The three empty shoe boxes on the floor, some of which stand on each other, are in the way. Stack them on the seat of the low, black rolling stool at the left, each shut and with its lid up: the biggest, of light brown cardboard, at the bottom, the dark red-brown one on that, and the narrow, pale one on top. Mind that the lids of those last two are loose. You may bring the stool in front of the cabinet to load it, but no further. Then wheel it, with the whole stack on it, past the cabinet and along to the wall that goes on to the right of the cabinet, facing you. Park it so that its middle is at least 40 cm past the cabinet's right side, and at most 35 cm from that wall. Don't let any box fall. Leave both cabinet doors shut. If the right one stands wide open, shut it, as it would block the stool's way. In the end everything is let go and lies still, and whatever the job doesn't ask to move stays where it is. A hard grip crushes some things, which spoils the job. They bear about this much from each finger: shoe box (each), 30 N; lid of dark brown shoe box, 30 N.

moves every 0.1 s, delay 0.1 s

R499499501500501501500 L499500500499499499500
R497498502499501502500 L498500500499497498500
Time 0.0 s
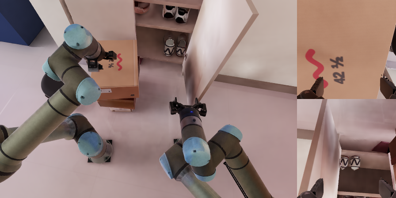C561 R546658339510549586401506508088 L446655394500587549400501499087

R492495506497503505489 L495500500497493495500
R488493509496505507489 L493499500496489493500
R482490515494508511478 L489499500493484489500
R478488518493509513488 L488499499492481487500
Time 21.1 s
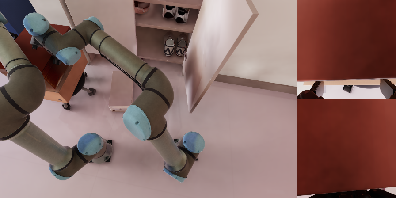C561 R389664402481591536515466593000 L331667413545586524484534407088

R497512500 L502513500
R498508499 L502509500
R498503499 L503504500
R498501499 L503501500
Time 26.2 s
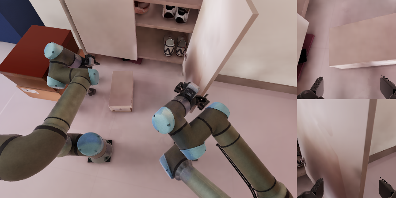C561 R563652348561543566574500432087 L429706407538587532500534406088

R504499500 L521559491500499501500
L515541494
R501498500 L510529496
L504512499
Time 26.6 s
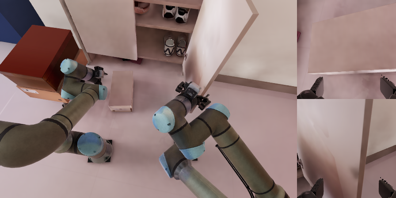C561 R563652348562543566573500432087 L435722404537587532501534406088

L502506499
hold
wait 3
R504500505
R508500509
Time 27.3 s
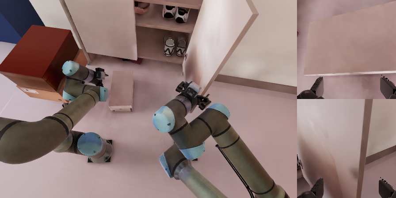C561 R564652348562543566573500432087 L436724404537587532501534406088

R514502516
R515502520
R515502522
R511502522
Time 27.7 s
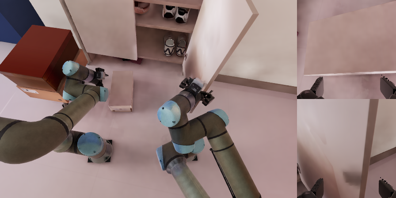C561 R569652355562542566573500431087 L436724404537587532501534406088

R505502518
R501502515
R495502510
R492501507
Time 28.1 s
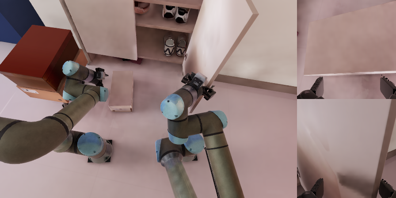C561 R571652360562542566573500431087 L436724404537587532501534406088

R487501503
R486500501
R481501501
R478500501500499500500
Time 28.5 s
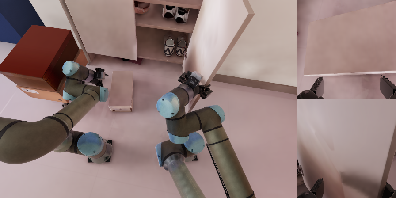C561 R566652361562543566573500431087 L436724404537587532501534406088

R471500502500497500500
R468500502500497500500
R461501504500495500500
R457501505501494500500
